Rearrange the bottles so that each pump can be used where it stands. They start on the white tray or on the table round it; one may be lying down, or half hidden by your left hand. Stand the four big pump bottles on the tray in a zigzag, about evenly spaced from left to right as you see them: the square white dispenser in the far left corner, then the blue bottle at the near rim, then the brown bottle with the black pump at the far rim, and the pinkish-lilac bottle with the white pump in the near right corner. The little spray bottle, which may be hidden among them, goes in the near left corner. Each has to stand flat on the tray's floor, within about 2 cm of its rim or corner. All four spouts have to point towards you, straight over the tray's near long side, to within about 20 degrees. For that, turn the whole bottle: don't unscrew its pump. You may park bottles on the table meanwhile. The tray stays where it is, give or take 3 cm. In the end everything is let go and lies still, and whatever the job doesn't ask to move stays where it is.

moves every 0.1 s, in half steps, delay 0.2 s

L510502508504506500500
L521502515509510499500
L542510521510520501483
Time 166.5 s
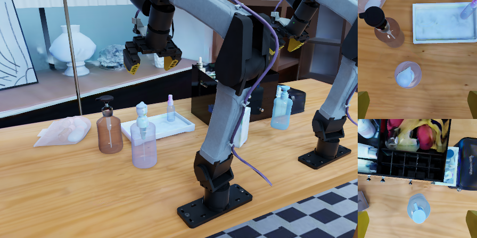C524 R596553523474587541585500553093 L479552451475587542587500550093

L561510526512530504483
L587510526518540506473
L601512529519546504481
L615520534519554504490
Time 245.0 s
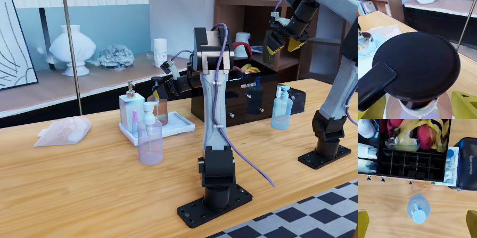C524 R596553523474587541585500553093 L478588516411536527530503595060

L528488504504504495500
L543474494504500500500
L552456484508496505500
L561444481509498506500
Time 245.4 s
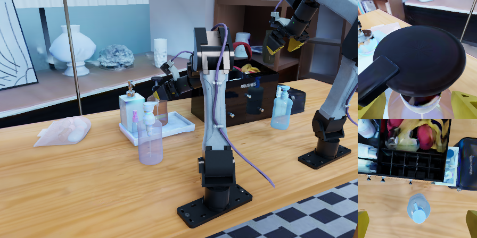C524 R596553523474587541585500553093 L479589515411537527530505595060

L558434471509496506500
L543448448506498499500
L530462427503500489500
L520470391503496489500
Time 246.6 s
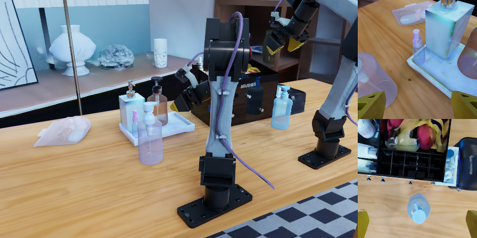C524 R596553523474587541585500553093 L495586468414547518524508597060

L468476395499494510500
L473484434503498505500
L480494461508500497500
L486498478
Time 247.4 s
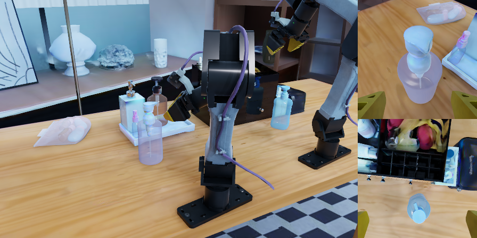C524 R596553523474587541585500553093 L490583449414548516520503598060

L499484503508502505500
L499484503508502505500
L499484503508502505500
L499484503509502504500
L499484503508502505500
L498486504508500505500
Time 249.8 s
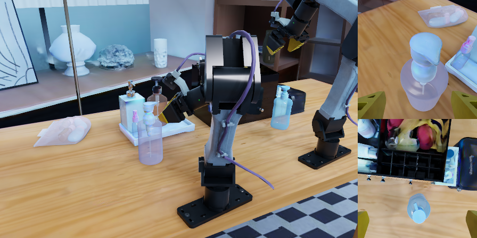C524 R596553523474587541585500553093 L485584448413546516519503598060

L465518527507508500500
L468514527510508501500
L472518527507508500500
L476526526503506501500
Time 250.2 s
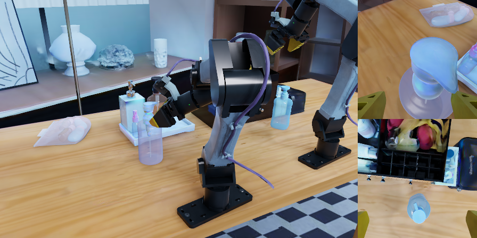C524 R596553523474587541585500553093 L479588449413548515519503598060

L483522522503506501500
L488520519503506501500
L494510513506504501500
L496508512506504501500
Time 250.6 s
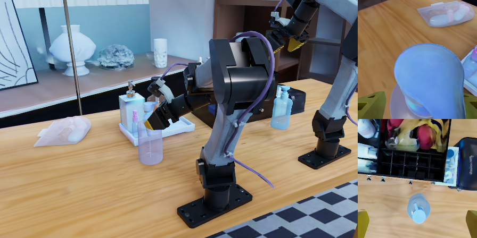C524 R596553523474587541585500553093 L476591451414548516521504598060

L498496508506502501500
L499486506508500502500
L499486506508500502500
L499488506508500502500
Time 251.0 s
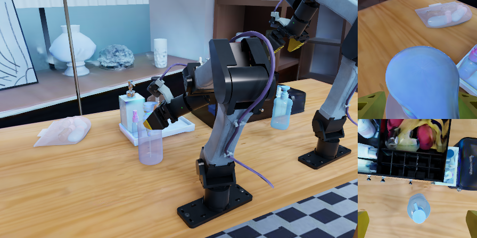C524 R596553523474587541585500553093 L475590452414547517522504598060

L499488506508500502500
L499488506508500502500
L499488506508500502500
L499488506508500502500
L499488506507500500500
L499488506507500500500
L499490506
L499492506
L499492506
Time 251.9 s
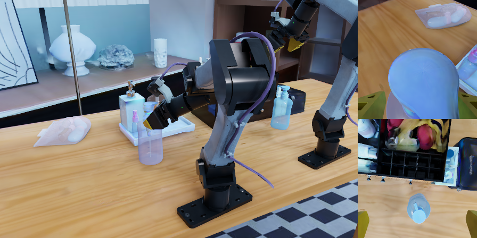C524 R596553523474587541585500553093 L475590452414547518522503598060

L499492506
L499492506
L499492506
L499492506
L499494506
L498494504
L499496503
L499496503
L499496503
L499496503
L499496503
L499496503
L500496504
L500498504
hold
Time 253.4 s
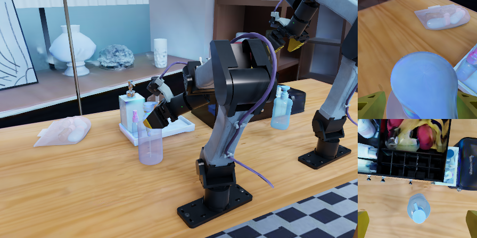C524 R596553523474587541585500553093 L475589452414547519522501598060

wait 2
L501504502498500501460
L501508502497500499460
L501508502497500499460
L501508502496500498465
L501508502496500498465
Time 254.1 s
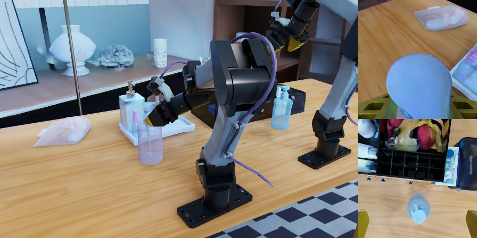C524 R596553523474587541585500553093 L475589452414547519522501598036

L501508502497500499465
L498492501
L497474502499498503490
L497456499502498503490
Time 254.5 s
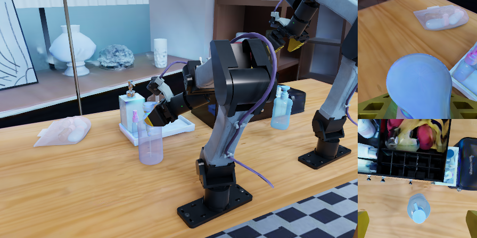C524 R596553523474587541585500553093 L475589452414547519522500598036

L497448492503498505490
L500460486
L499472484
L502502487488498500490
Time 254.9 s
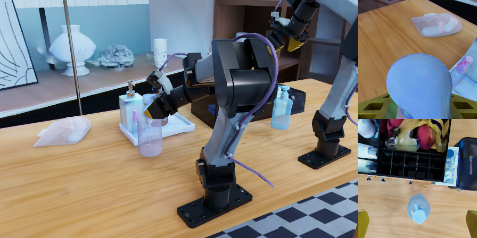C524 R596553523474587541585500553093 L475581454413545522522495597036

L503526489485498498490
L501526490485498498490
L502524492487498498490
L502520492487498498490
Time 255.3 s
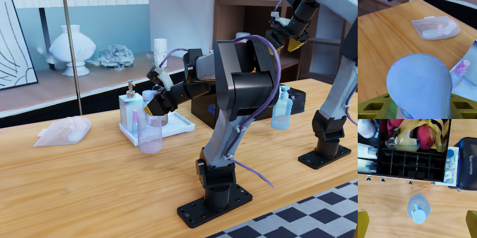C524 R596553523474587541585500553093 L475580453413545522522496597036

L502518492490498499490
L502518492490498499490
L500516493490498499490
L500516493490498499490
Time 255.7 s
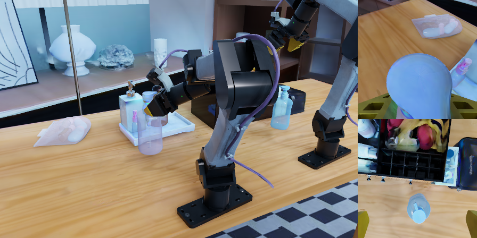C524 R596553523474587541585500553093 L475581453414546521522497597036

L500516493490498499490
L500516493490498499490
L500516493490500499490
L500514493493500500490
L500510493
L500508493
L500508493
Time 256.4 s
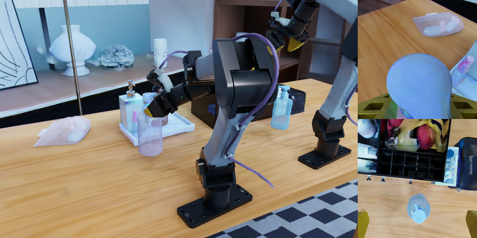C524 R596553523474587541585500553093 L475582453414546520522499597036

L500508493
L500508493
L500508493
L500510493
L500508493
L501508494
L501506494
L501506494
L500506496
L500506496
L500506496
L500506496
L501506494
L500506496
L500504496
hold
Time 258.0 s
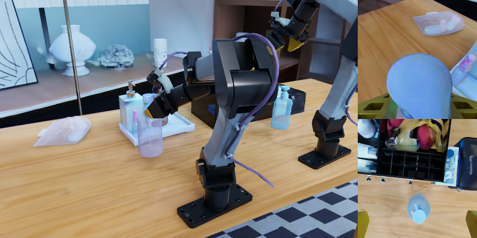C524 R596553523474587541585500553093 L475583453414547520522499598036

hold
L505488504498502501490
L510476508498506501490
L522460538506522501490
L530440571518534503490
L548432604523554502490
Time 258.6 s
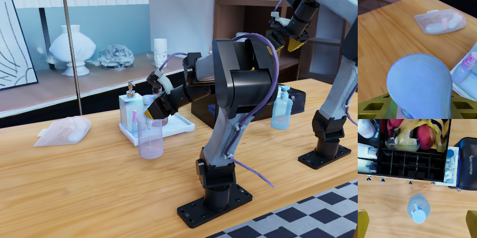C524 R596553523474587541585500553093 L476583452414548520524502597036

L562428626524566501490
L579434653520582502490
L590438675517594504490
L597438687517602504490
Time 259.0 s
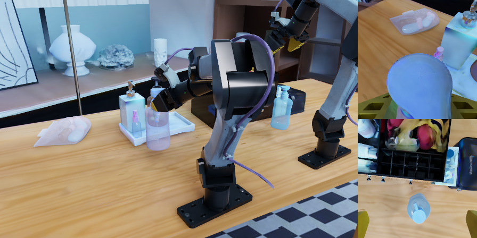C524 R596553523474587541585500553093 L483579465423548543549500587036

L604436690518608506490
L592430678522602505490
L579426665528594506490
L558432646528580506490
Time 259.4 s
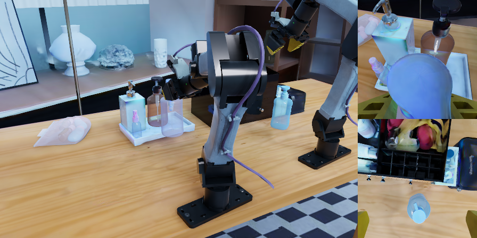C524 R596553523474587541585500553093 L496579489451550571583500556036

L540438628528570506490
L524444607526556505490
L515448592526548505490
L514470564521536503490
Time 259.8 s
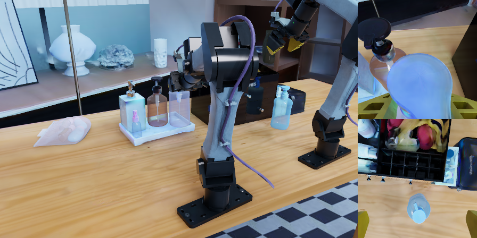C524 R596553523474587541585500553093 L500579505475549583596500529036

L516488544517526501490
L518482533517520501490
L518476529517516501490
L511480521512510500490
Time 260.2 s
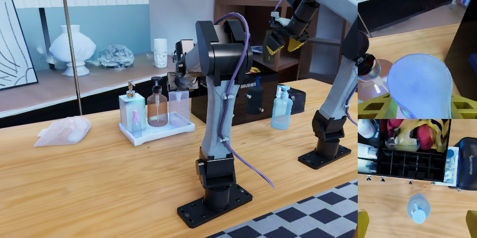C524 R596553523474587541585500553093 L500581510483549586598499520036

L507486515506504499490
L507488515506504499490
L507486515506504499490
L507486515506504499490
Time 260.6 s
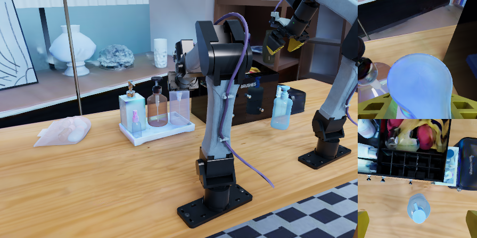C524 R596553523474587541585500553093 L500581510484548586598500518036

L507486515507504500490
L508484516509504499490
L508484516509504499490
L508484516509504499490
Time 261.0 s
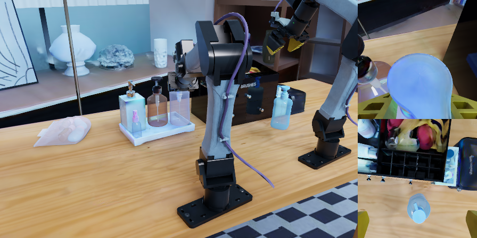C524 R596553523474587541585500553093 L500581510484549586598500518036

L508484516509504499490
L508484516509506499490
L508484516509506499490
L508484516509504499490
L506484517509504499490
L508484516509504499490
L509460530517506501490
L510436543527508502490
L510460539523508500490
L508484532519508500490
L511494529516508499490
L510502524515508498490
L511506521513508499490
L511504521513508499490
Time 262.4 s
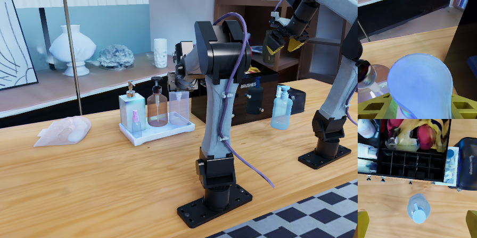C524 R596553523474587541585500553093 L500582512484547587598500518036

L511500521516508499490
L512494523516508499490
L512490523516508499490
L511490521513508499490
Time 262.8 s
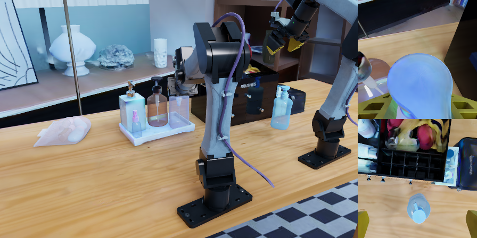C524 R596553523474587541585500553093 L500586512484546587598500518036

L508494514508506497490
L506498506502504499490
L506498506
L506498506
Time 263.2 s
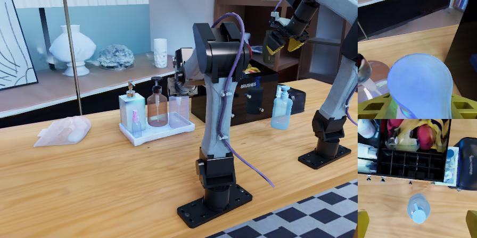C524 R596553523474587541585500553093 L500586512484545588598500518036

L506498506
L506498506
L506498506
L506498506
L506498506
L506498506
L503498505
L503498505
L503498505
L502498503
L502498503
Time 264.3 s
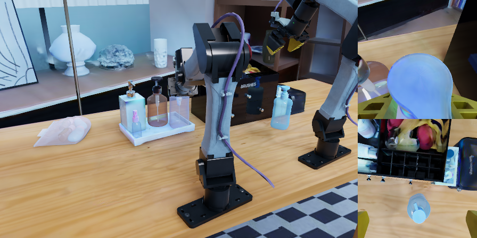C524 R596553523474587541585500553093 L500586512485545588599500517036

L502498503
L500498504
L500498504
L500498504
L500498504
L500498504502500499528
L500498504502500499528
L500498504502500499524
L499492503
L499490503
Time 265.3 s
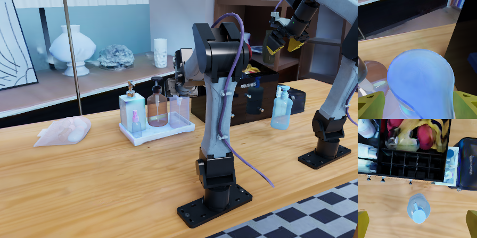C524 R596553523474587541585500553093 L500587512486546588599499516063

L499490503
L498490489498496501500
L500490477491496501500
L503488456491496501500
L507478439491496501500
L508462418496496500500
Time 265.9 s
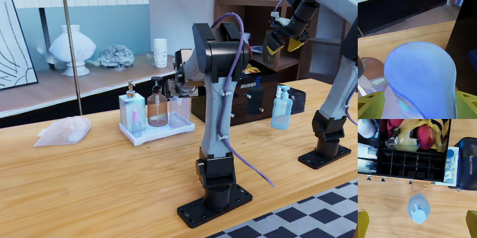C524 R596553523474587541585500553093 L501588511487549586599499516063

L506458404
L515466396497514499494
L527476396496532498494
L534488399495542496493
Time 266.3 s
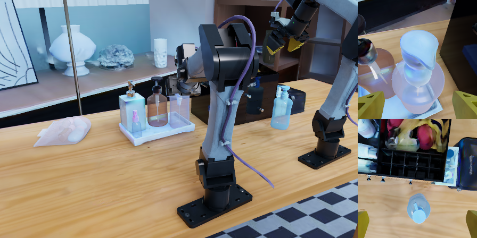C524 R596553523474587541585500553093 L502580500487548587599499516061

L539494403495548496500
L540498414495546496500
L543498421495544496500
L543502433495538496500
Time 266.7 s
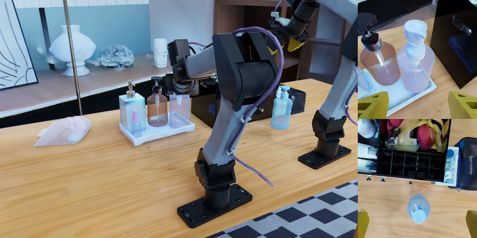C524 R596553523474587541585500553093 L503576486502547588600498499054

L540502440495532496500
L534488456499526498500
L525472468504520502500
L514476482505510504500
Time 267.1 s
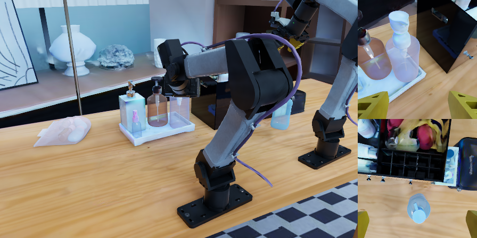C524 R596553523474587541585500553093 L505576480514548587599496486054

L503480493506502506500
L501482494505500504500
L501482494505500504500
L501482494505500504500
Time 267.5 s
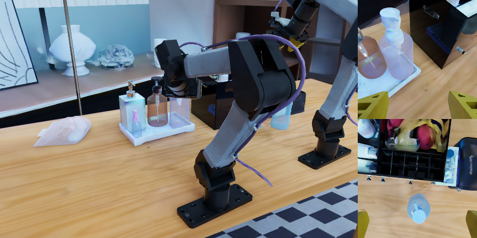C524 R596553523474587541585500553093 L506576478518548586598496481054

L501482494505500504500
L501482494505500504500
L501482494505500504500
L501484494505500504500
L502486496
L502492499
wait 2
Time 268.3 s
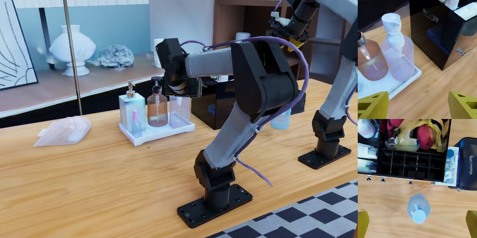C524 R596553523474587541585500553093 L506574477518546587598498481054

R498500501501502506500
R497500499505502511500
R494508494506506513492
R490510487508508514492
R499514487516518511485
R507518489522526510489
